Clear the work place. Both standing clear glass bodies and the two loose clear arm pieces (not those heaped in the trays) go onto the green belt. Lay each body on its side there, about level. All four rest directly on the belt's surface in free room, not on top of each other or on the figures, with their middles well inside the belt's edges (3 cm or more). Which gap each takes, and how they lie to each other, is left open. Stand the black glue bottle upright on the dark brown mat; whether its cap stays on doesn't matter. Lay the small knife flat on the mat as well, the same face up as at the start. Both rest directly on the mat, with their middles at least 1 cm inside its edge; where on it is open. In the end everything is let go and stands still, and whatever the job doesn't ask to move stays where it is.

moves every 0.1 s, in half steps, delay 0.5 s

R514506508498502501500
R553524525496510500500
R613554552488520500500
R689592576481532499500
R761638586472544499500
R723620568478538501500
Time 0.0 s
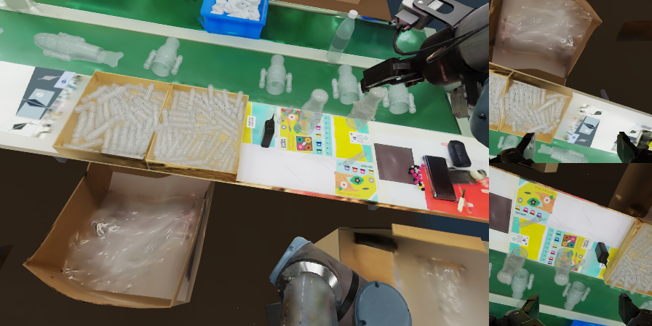C560 R572585346491587548402502478088 L392585307488587547403500475088

R770656554471546502500
R703622532479534503500
R755664514472544504500
R694630504479532503500
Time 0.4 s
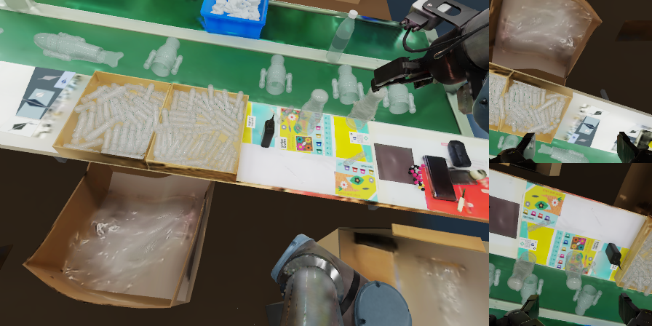C560 R584590352494589545401501485088 L392585307488587547403500475088

R749680479473542506500
R691642477480532504500
R737692444473542506500
R680650450480532504500
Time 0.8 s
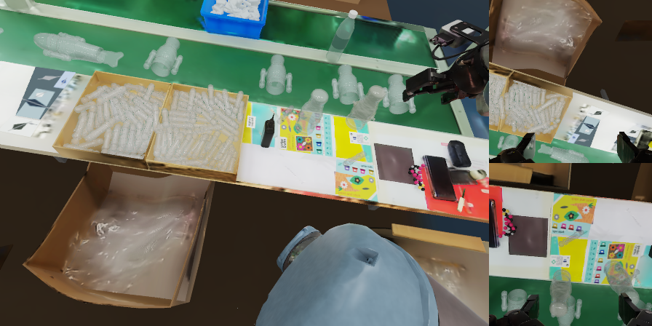C560 R613607360501594535400500503088 L392585307488587547403500475088

R714696416474540507500
R660652430481532506500
R680692396477538508500
R632646416483528507500
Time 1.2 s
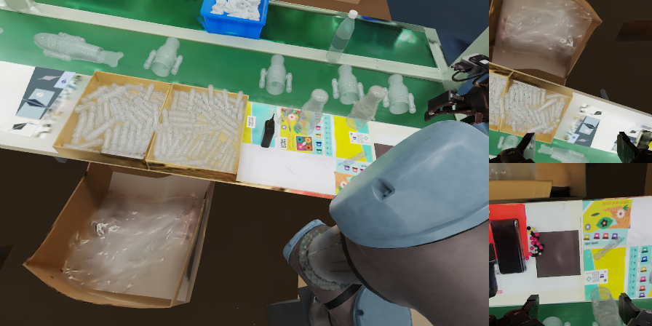C560 R643627358504597524402499520088 L392585307488587547403500475088

R644676388480534509500
R636684374478534510500
R606650395483528507500
R591642397483526507500
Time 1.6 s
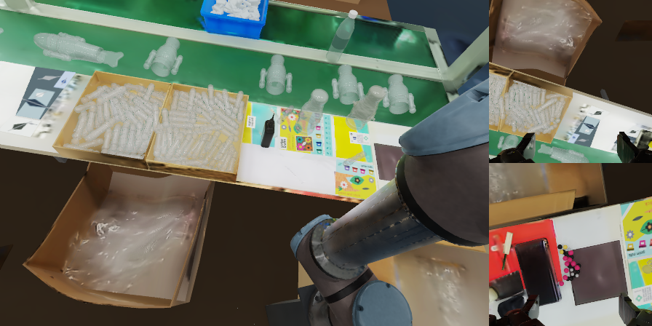C560 R664646351505599515406499533088 L392585307488587547403500475088

R565610418488520507500
R543576442491514505500
R525548463495508503500
R513526479
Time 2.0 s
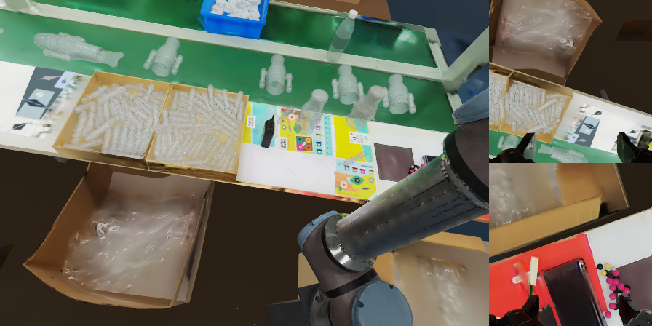C560 R684669337502600505412500547088 L392585307488587547403500475088

R506514490
R503508494
R501504497
hold
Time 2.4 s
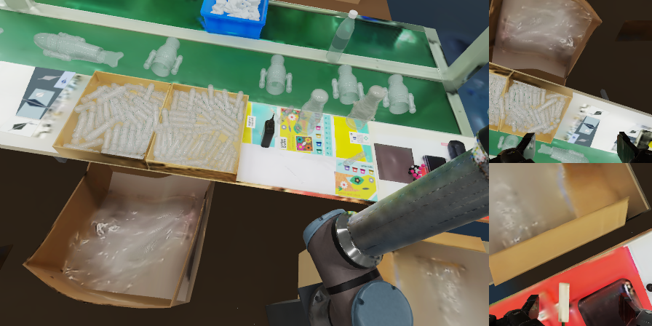C560 R691681328500600500416500554088 L392585307488587547403500475088

hold
hold
hold
R501500497500500500460
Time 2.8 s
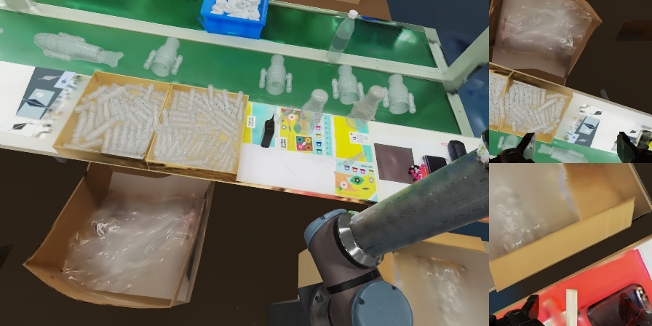C560 R692682327500600500416500554088 L392585307488587547403500475088

R501500497500500500460
R502502495500502500460
R502502495
R503502494500502500460
R503502494500502500467
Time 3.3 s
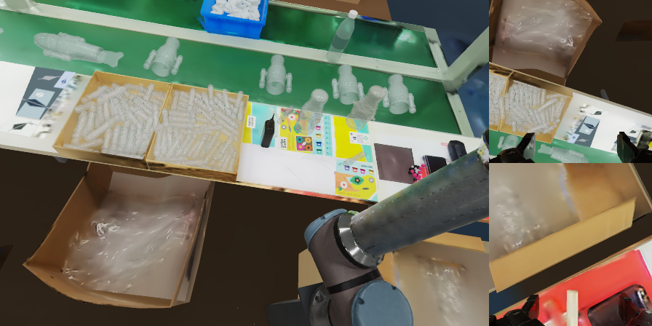C560 R692682327500600500416500554088 L392585307488587547403500475088

R503502494500502500479
R504502495500502500479
R503502496500500500489
R501504497
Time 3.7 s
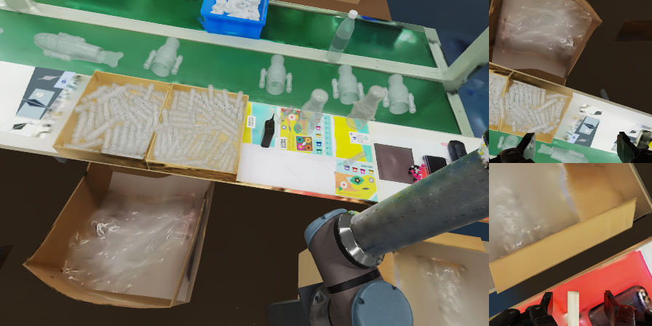C560 R692683326500600500416500555047 L392585307488587547403500475088

R502506499
R500506500
R500508500
R500508500
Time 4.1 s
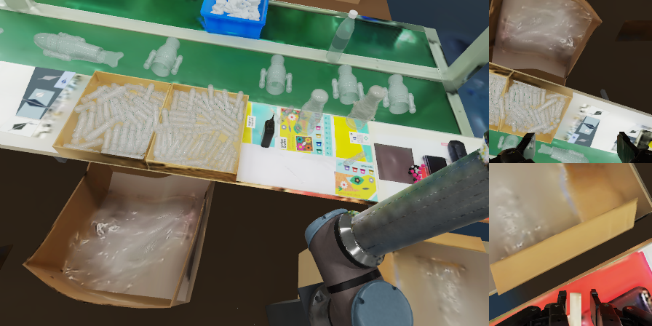C560 R692683325500600500417500555027 L392585307488587547403500475088

R500508500
R500508500
R500508500
R500508500
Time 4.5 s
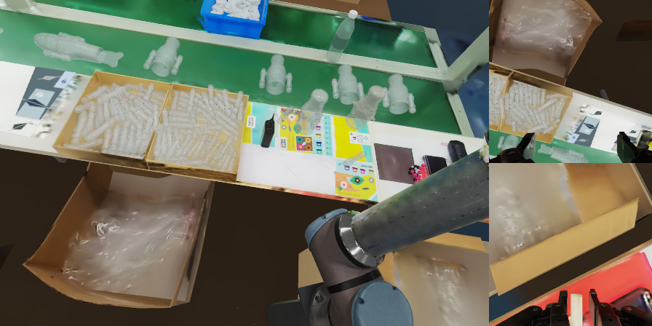C560 R692684325500600500416500555027 L392585307488587547403500475088

R500508500
R500508500
R500508500
R500508500
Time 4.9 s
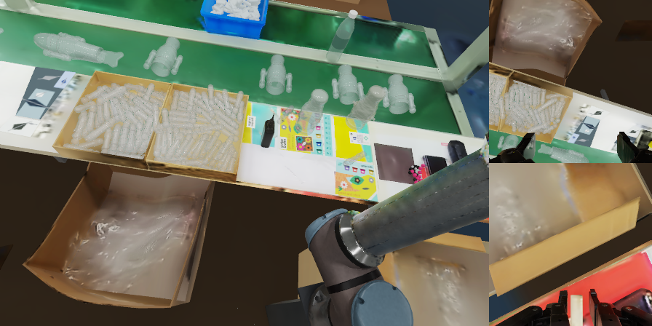C560 R692685325500600500416500555027 L392585306488587547403500475088

R500508500
R500508500
R500508500
R500508500
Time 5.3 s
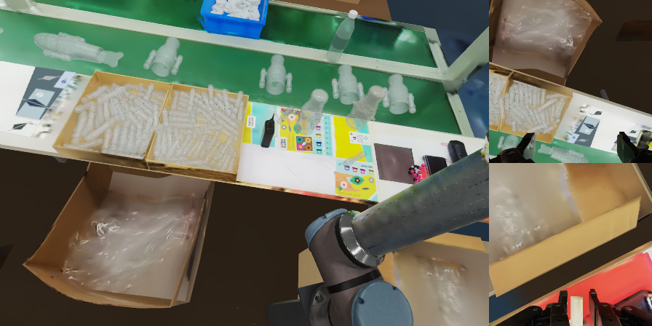C560 R692686325500600500416500555027 L392585307488587547403500475088

R500508500
R500508500
R500508500
R500508500
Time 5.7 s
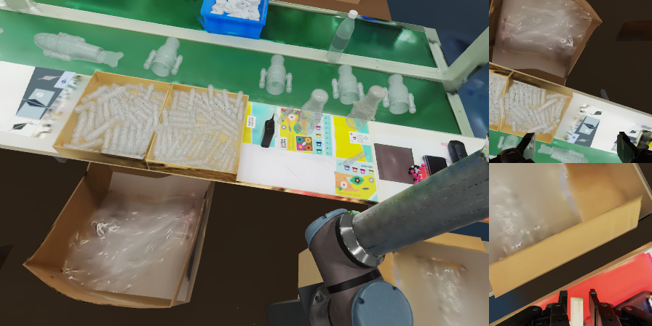C560 R692686325500600500416500555027 L392585307488587547403500475088

R500508500
R500508500
R500500500
hold
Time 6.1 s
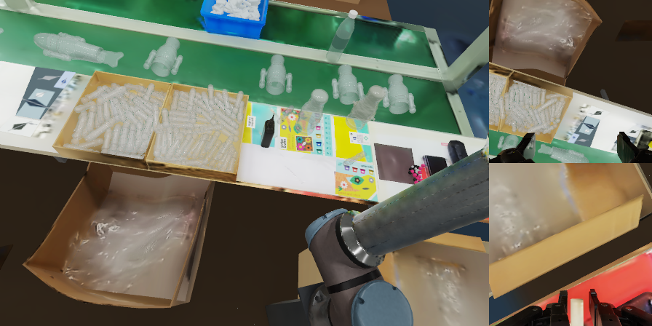C560 R692688325500600500416500555027 L392585307488587547403500475088

hold
R497496499
R497494499
R498492501
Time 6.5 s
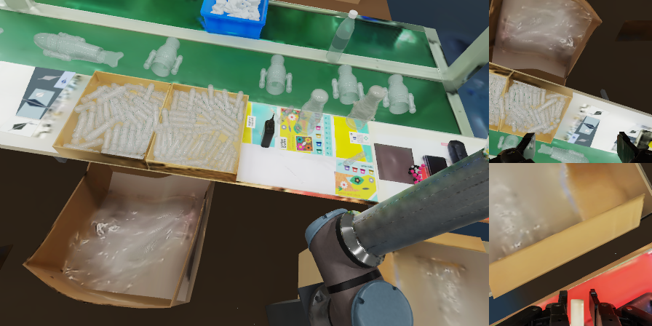C560 R692688325500600500416500555027 L392585307488587547403500475088

R500490500
R501492502
R503492501500500500473
R504492503501500497473
R503492501501500497473
R503494501
R503494501500500500486
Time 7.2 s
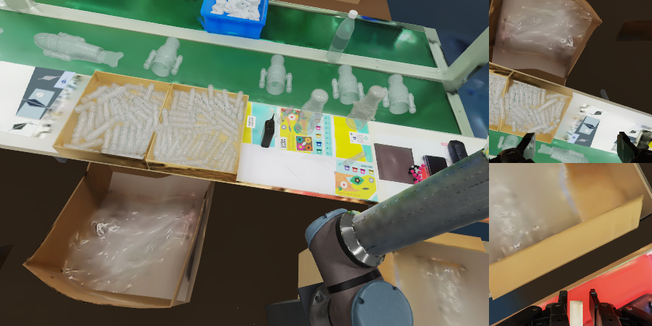C560 R692688325500600500416500555027 L392585307488587547403500475088

R500498500500500500488
R500498500500500500488
R500500500500500500488
hold
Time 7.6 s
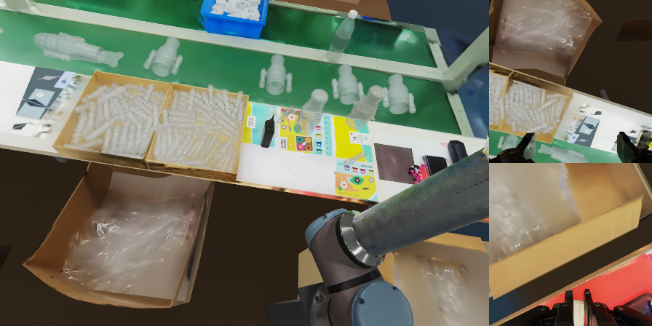C560 R692687325500600500416500555014 L392585307488587547403500475088

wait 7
R495480503
R490460506
R470426516
R454396528
R443392534
R440396536
R448418529
R456436524
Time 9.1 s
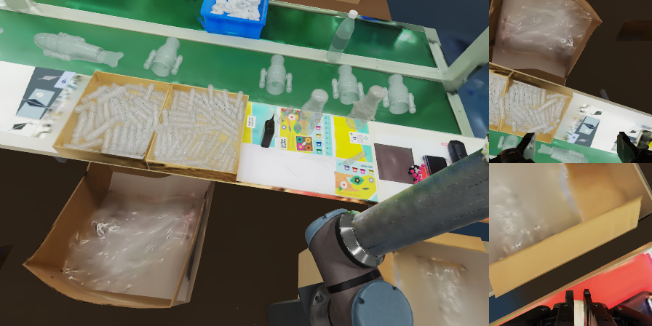C560 R692684325500600500416500555013 L392585307488587547403500475088

R469458515
R483474510
R490486506
R495492503
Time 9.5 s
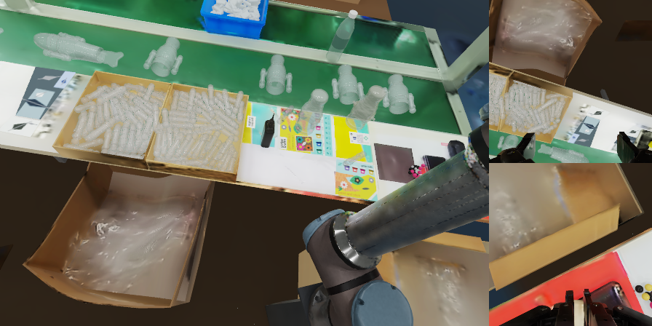C560 R685672329500600500416500555013 L392585307488587547403500475088

R497496502
hold
hold
hold
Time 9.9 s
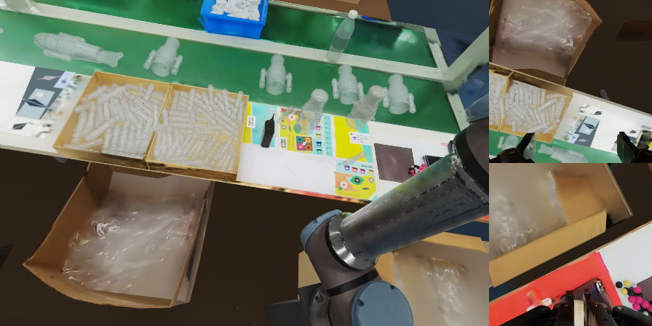C560 R682667331500600500416500555013 L392585307488587547403500475088

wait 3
R477510520500492500490
R416530567500472500490
R335558619500444500490
R258580653500422500490
R289570626500432500490
R273572615499430503490
R307560582499442503490
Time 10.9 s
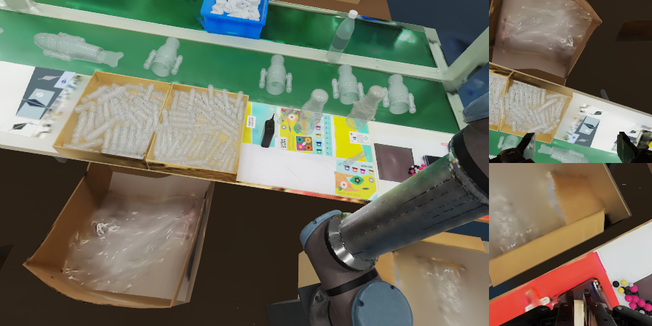C560 R680667333500600500416501553013 L392585307488587547403500475088

R359544555499458503490
R408530533500472500490
R449518515500486500490
R474510507500492500490
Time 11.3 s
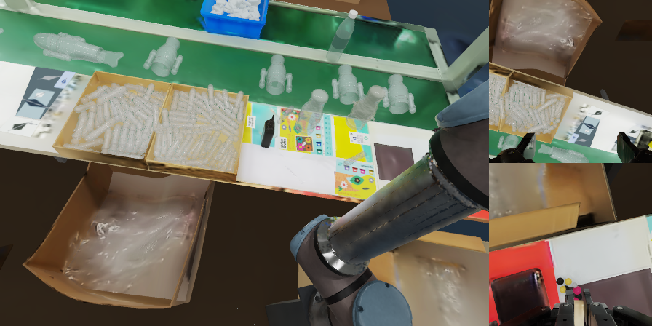C560 R658674348501600500405501531013 L392585307488587547403500475088

R488508502
R494504501
R497504499
hold
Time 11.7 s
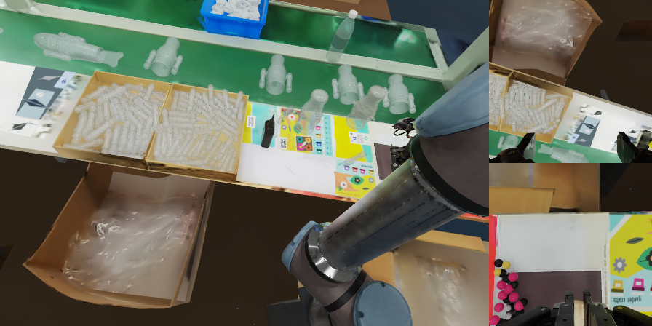C560 R639680356500600500401500511013 L392585307488587547403500475088

hold
hold
hold
hold
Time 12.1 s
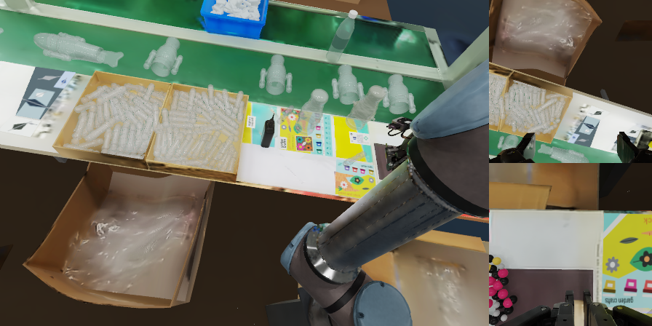C560 R638680357500600500400500509013 L392585307488587547403500475088

hold
R502512499
R500524500
R500534500
R500532500
R500528500
R500522500
R500516500500500500516
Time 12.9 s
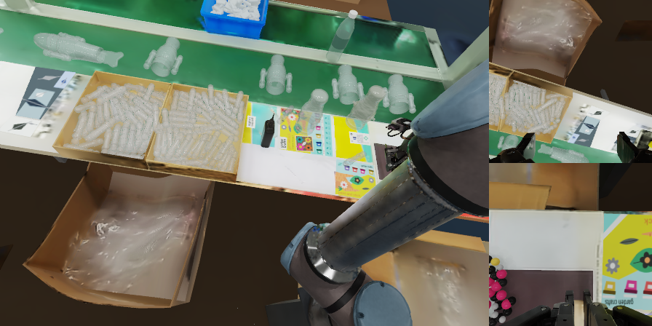C560 R638681356500600500400500509013 L392585307488587547403500475088

R500512500500500500516
R500508500500500500516
R498504501500500500516
R493488504500500500510
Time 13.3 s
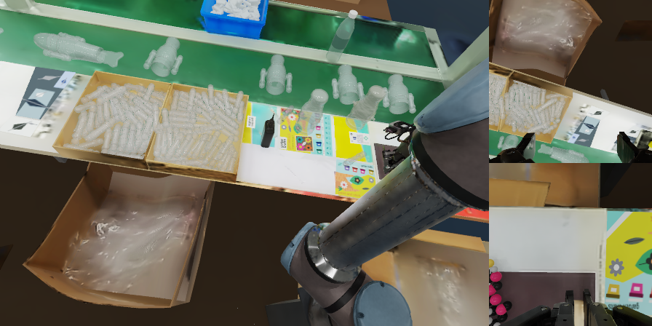C560 R638685356500600500400500509013 L392585306488587547403500475088

R486470508
R466444521495506503500
R450420534491510505500
R433408544486514508500
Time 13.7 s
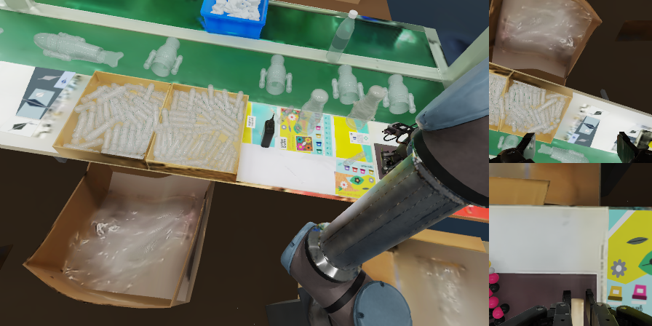C560 R638686356500600500400500509029 L392585307488587547403500475088

R421402551484516509500
R412400556482516508500
R408400558482518508500
R405400560482518508500
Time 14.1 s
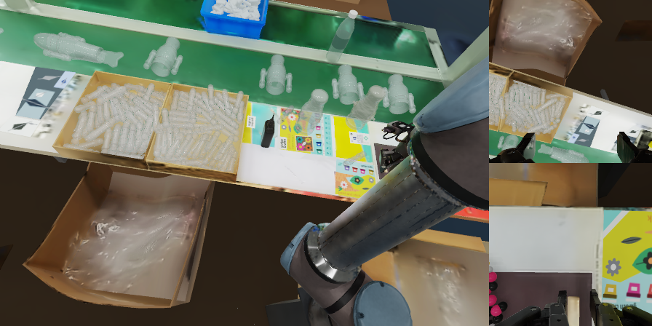C560 R635683358499600499401499511029 L392585307488587547403500475088

R403402561482518508500
R411412554484516509540
R420424549484514509540
R436442538488510507540
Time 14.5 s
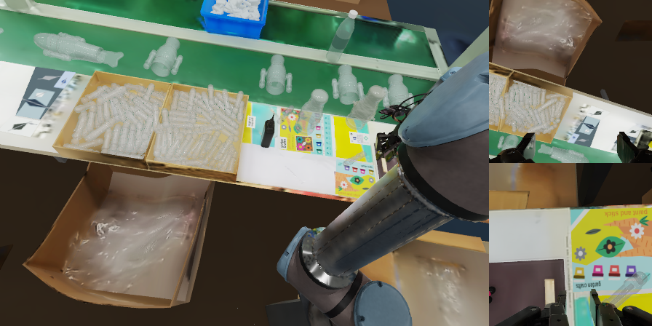C560 R626672364495600492402496518029 L392585306488587547403500475088

R452456529491508505540
R468472520495504503540
R481482511497502502532
R490490506498502501519
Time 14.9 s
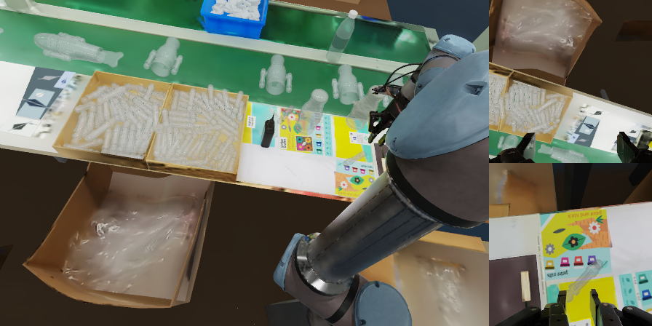C560 R615661370490598485403494525029 L392585307488587547403500475088

R493494504498500501519
R497496502500500500510
R497498502
hold
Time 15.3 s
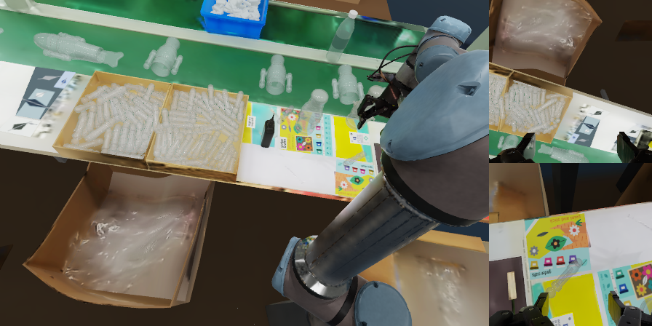C560 R610656374488598482404494528068 L392585307488587547403500475088

hold
hold
hold
hold
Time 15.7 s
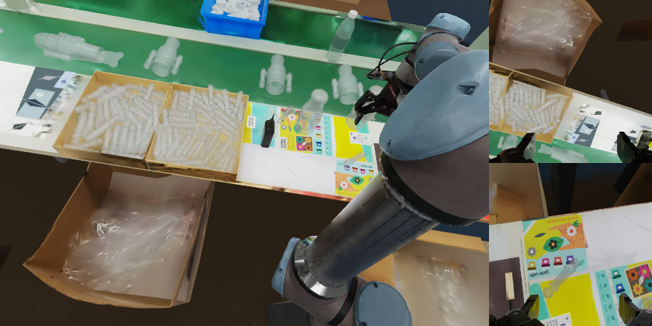C560 R609655374488597481404493528088 L392585307488587547403500475088

R498498505498502501500
R490496519495508507500
R475492541487516514500
R458490564476526523500
R440484586466536530500
R423480600456546536500
R407476609447552536500
R397474612440556536500
R391474609434556534500
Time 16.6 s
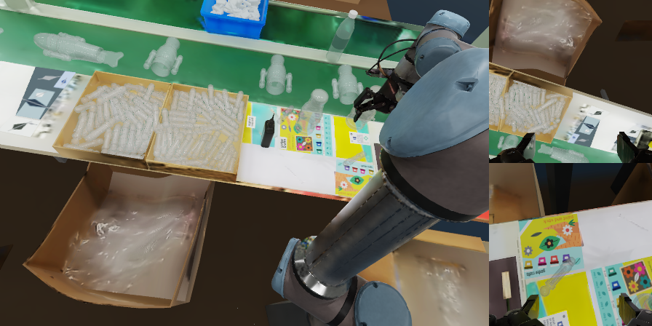C560 R607655377484596479406491532088 L392585306488587547403500475088

R392474599434554530500
R399478586436548524500
R413482569444540519500
R434486550457530513500
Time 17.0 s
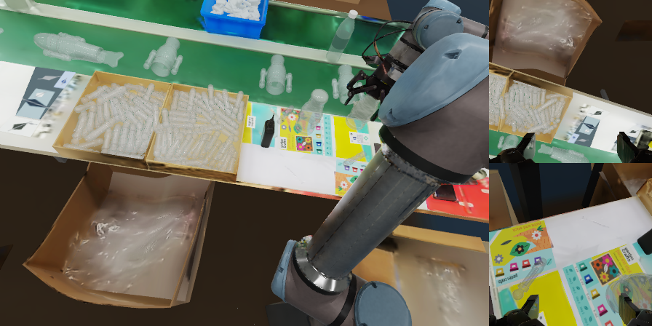C560 R598652390465588467416486552088 L392585306488587547403500475088

R458492532470520508500
R476496518482512505500
R487500510490506503500
R493502504
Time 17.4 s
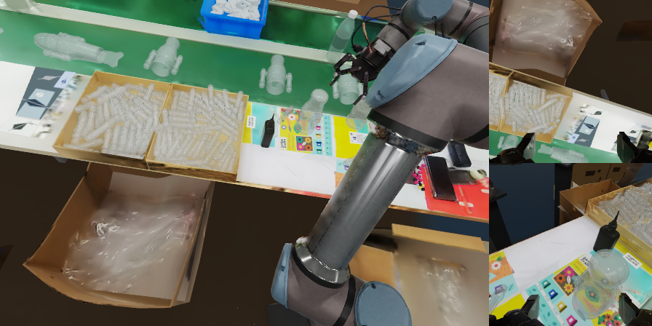C560 R585648401447572456431493572088 L392585306488587547403500475088

R497502502
hold
hold
hold
